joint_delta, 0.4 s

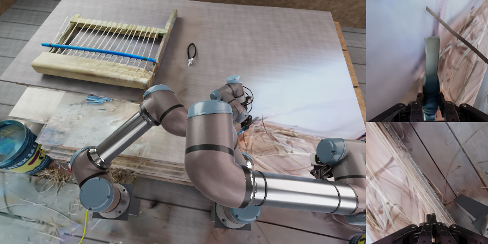R joints 0 -115 126 -98 -88 -140, 145 -572 319, 5 6 -100, -77 64 0, 2. L joints 38 -23 53 -119 -130 -179, 479 -396 48, -52 -38 -77, -61 -47 64, 31. Camera -82 -45 1107, 47 2 -88, 7 -100 1

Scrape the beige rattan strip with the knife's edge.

R600588356651594545498 L499425622413501438469
